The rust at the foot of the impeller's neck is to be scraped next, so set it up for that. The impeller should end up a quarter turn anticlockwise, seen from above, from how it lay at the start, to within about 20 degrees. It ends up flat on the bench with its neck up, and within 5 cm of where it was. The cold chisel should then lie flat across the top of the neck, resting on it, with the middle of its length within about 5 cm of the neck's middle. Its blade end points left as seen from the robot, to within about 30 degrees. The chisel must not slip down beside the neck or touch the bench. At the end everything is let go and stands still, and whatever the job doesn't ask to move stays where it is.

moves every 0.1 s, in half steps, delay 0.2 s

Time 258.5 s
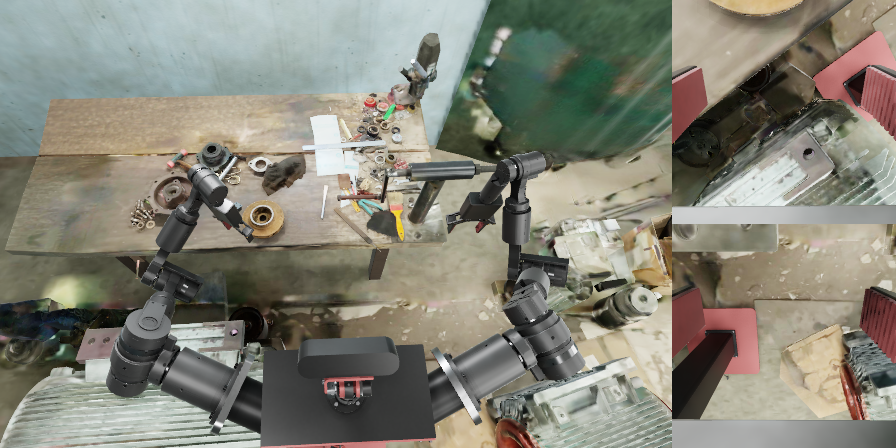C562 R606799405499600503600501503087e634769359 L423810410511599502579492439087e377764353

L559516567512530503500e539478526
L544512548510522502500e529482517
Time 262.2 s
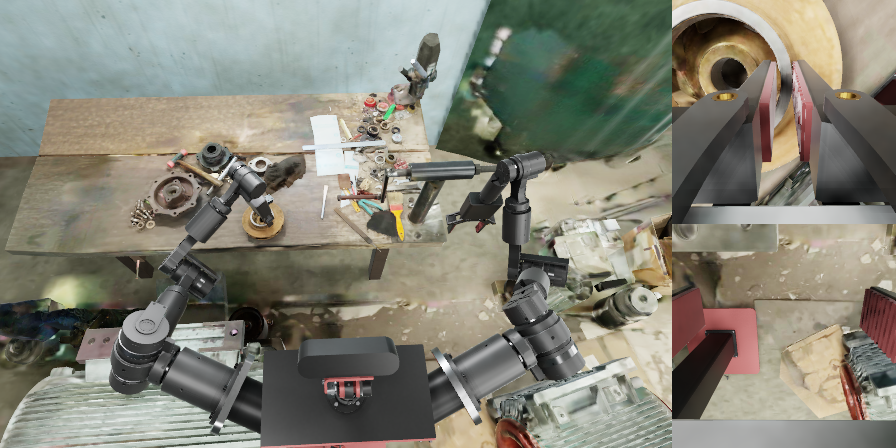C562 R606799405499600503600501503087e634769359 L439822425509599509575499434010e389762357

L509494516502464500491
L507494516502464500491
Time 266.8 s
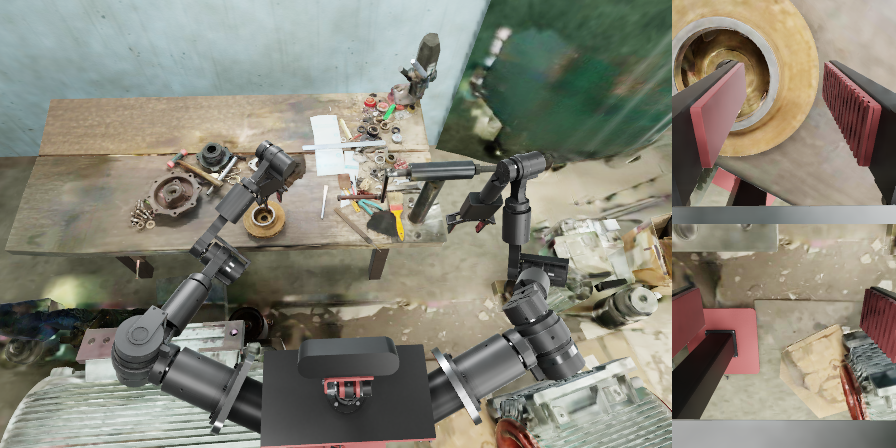C562 R606799405499600503600501503087e634769359 L446814440493599513584499554047e411749365

L603518515504544494500e524462509
L603518517506542494500e528456509
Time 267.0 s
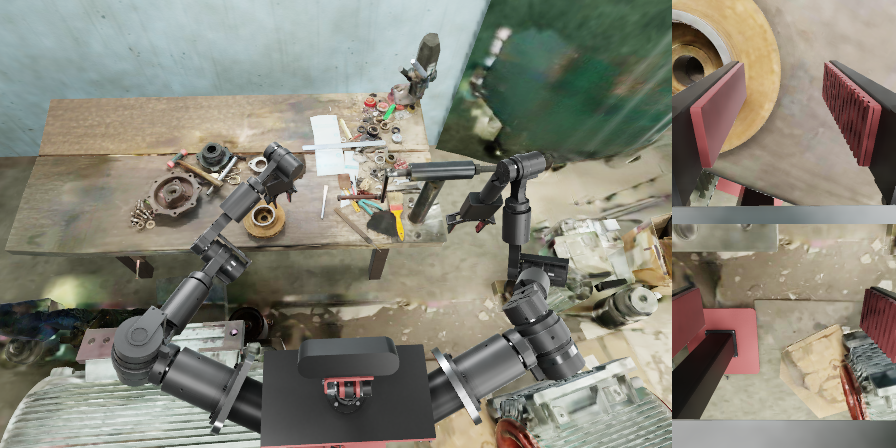C562 R606799405499600503600501503087e634769359 L456816442498599515592496539047e413746366

L595516523508540494500e530456507
L585512530510536494500e532456506
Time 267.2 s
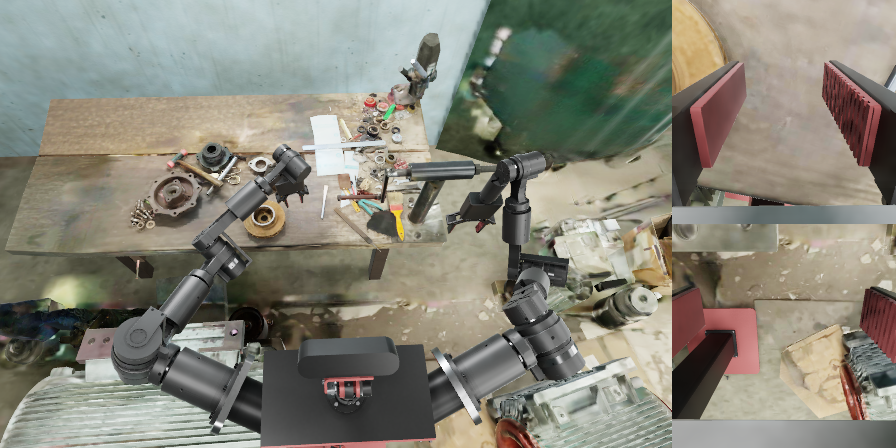C562 R606799405499600503600501503087e634769359 L467818444503599517597493524047e416742367

L574504538512530493500e530458503
L562498543514524493500e528462503
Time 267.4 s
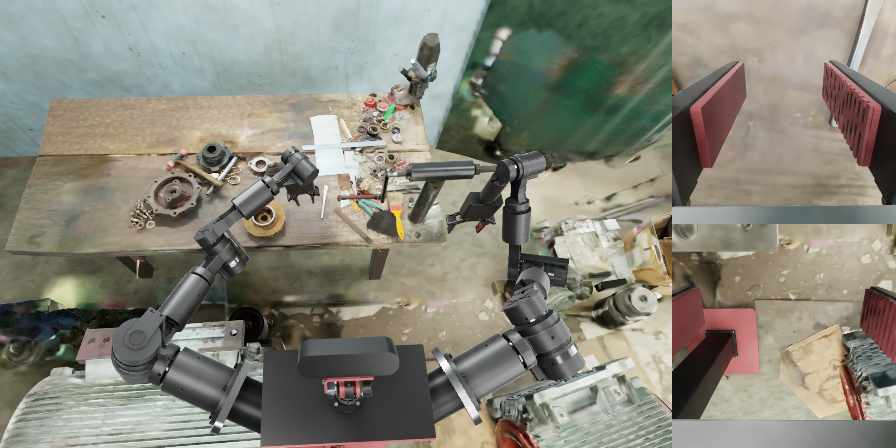C562 R606799405499600503600501503087e634769359 L476820447508598519599490510047e419738367

L548492548514518495500e526466501
L534488548514514497500e524470499
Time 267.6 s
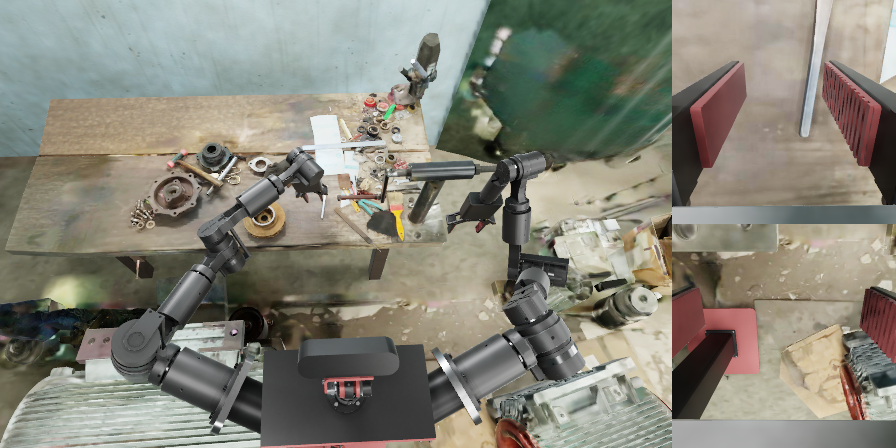C562 R606799405499600503600501503087e634769359 L484820450513596523599487500047e421734368

L524484539512508497500e514480501
L513490525508504496500e506490500
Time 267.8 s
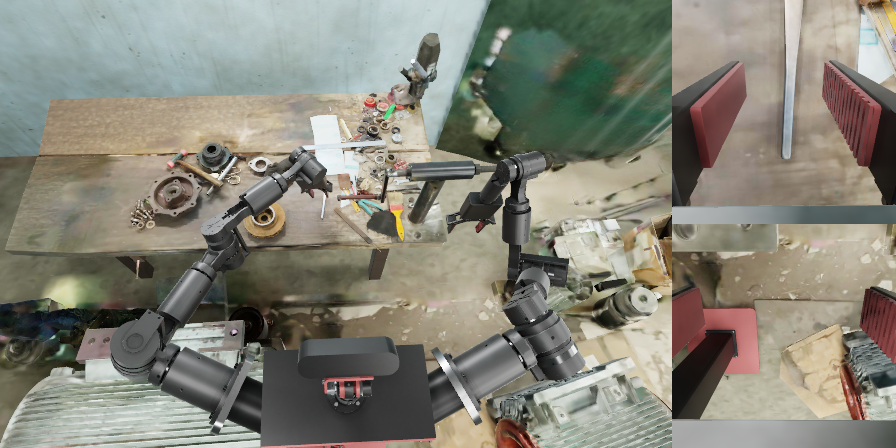C562 R606799405499600503600501503087e634769359 L487819456515595527599486494047e424731368

L504496510e502496500
hold
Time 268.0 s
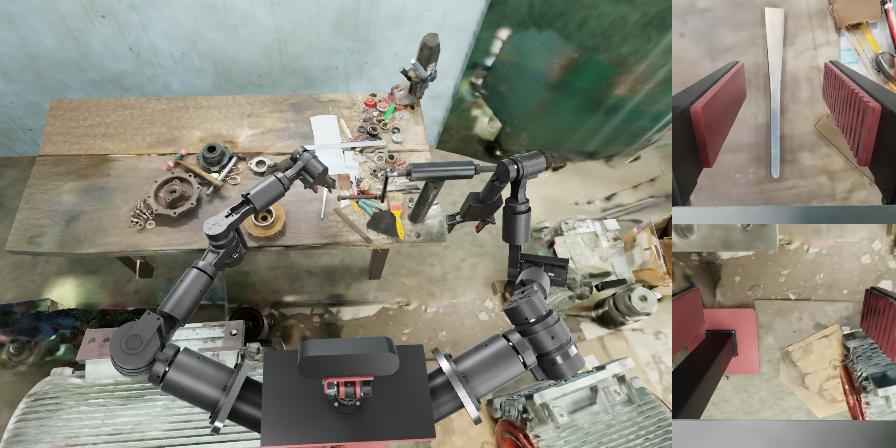C562 R606799405499600503600501503087e634769359 L489817459517594530598484491047e424730368

hold
hold
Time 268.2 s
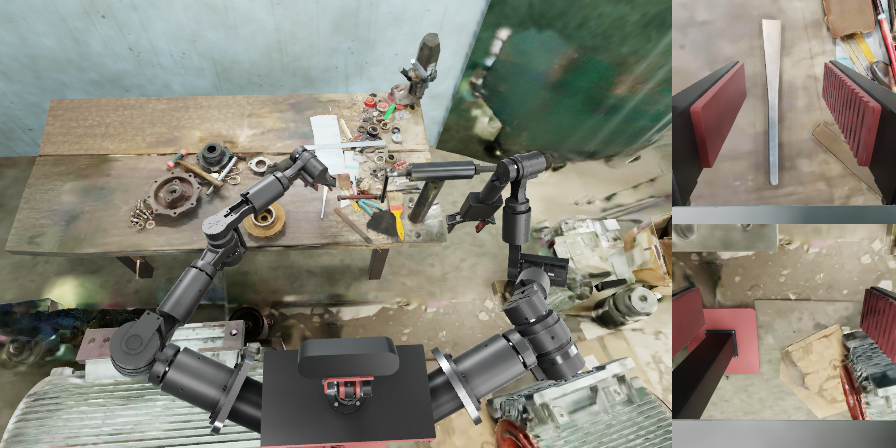C562 R606799405499600503600501503087e634769359 L489817459518594530598484491047e424729368

hold
L498528494e504512496
L497578482e494540490
L495594476e493548488
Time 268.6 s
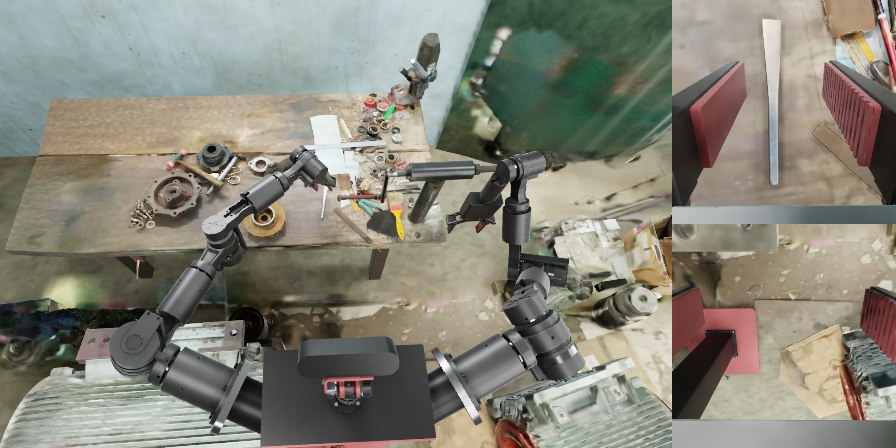C562 R606799405499600503600501503087e634769359 L489821458518593531598484491047e423732368

L495556482e498526492
L498516494
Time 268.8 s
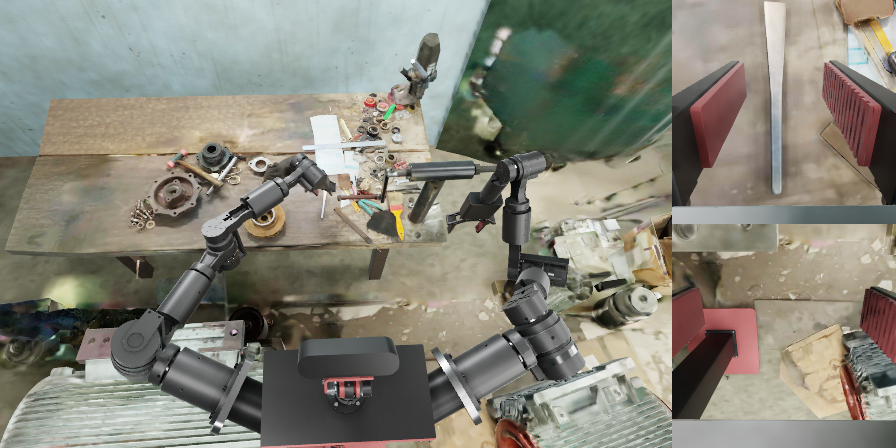C562 R606799405499600503600501503087e634769359 L488829456518594530598484492047e422735367

hold
hold
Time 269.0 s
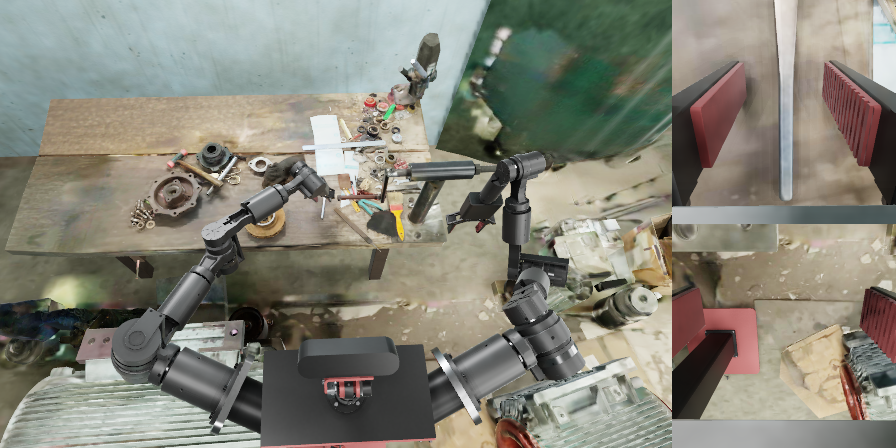C562 R606799405499600503600501503087e634769359 L488831455518594530598484491047e421737367

hold
hold
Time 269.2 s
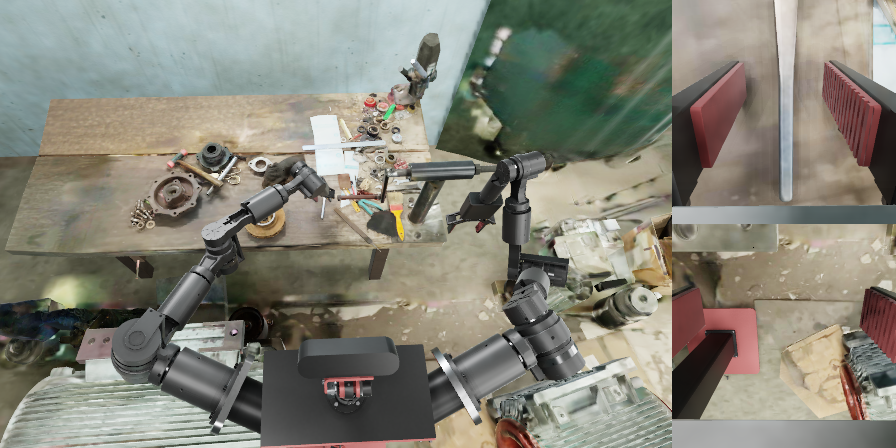C562 R606799405499600503600501503087e634769359 L488831455518594530598484492047e421737367

L502504500500500500469
L504510498500500500469
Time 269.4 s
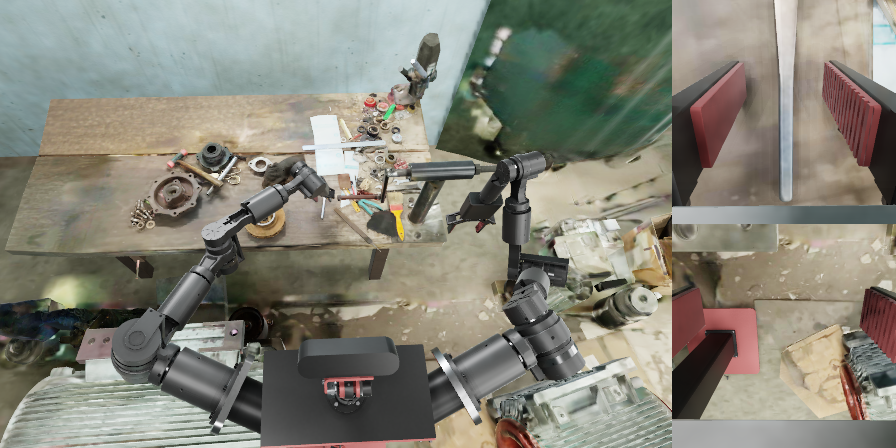C562 R606799405499600503600501503087e634769359 L488831455518594530598484491047e421737367

L504508498500500500462
L502502498500500500482
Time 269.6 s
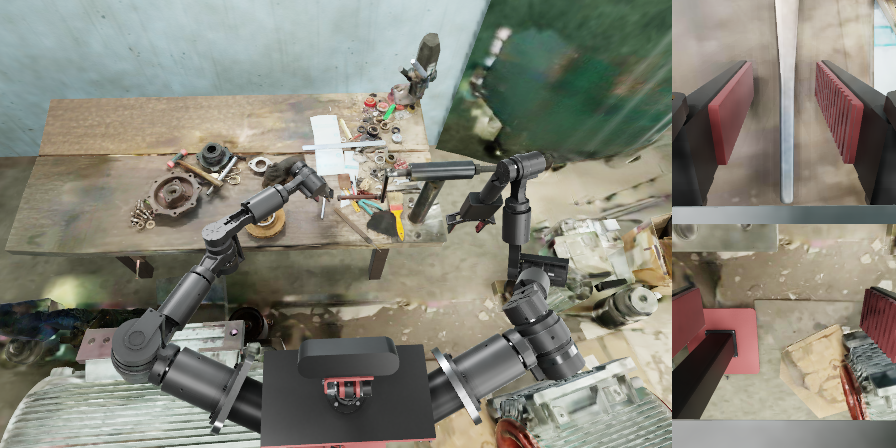C562 R606799405499600503600501503087e634769359 L488831456518594530598484492018e422737366

L500500500500500500488
L500500500498500500489e508498498
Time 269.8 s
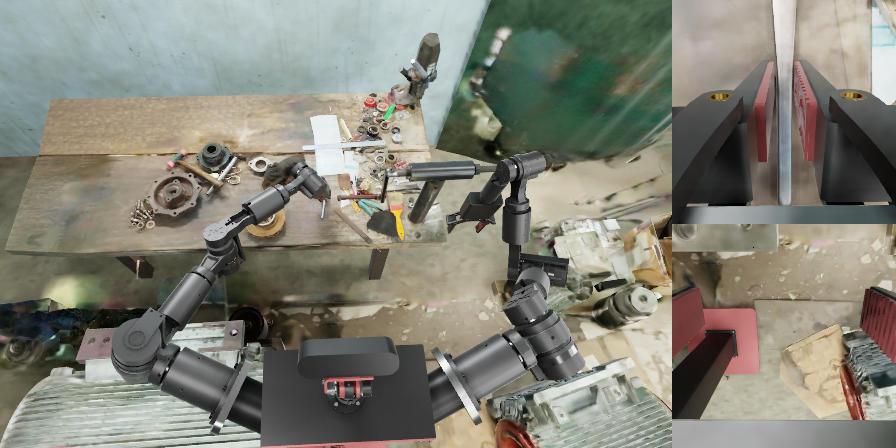C562 R606799405499600503600501503087e634769359 L489831456518594530598484491012e422737366

L500500500498500500489
L502488500
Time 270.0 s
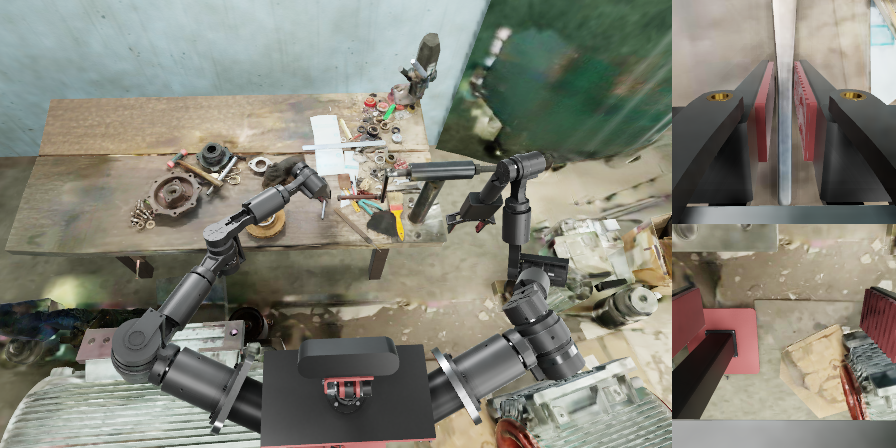C562 R606799405499600503600501503087e634769359 L489831456518594530598484491012e423737366

L500478498
L500480500
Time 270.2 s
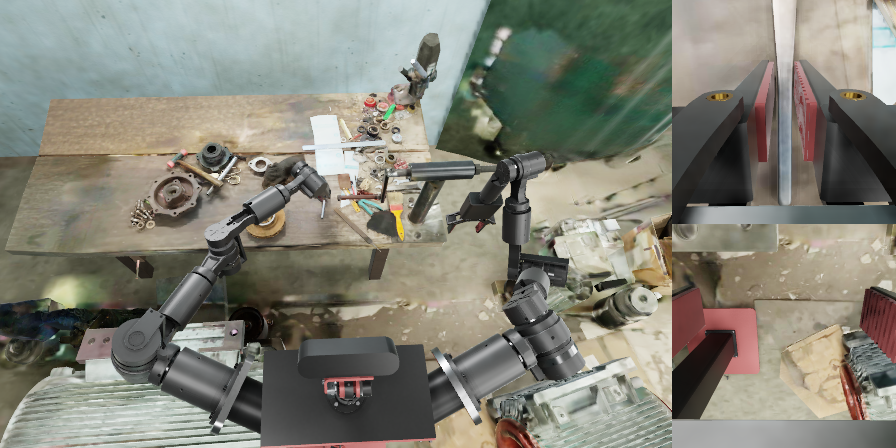C562 R606799405499600503600501503087e634769359 L489831455517594530598485491012e423737366

L500478506
L500472508
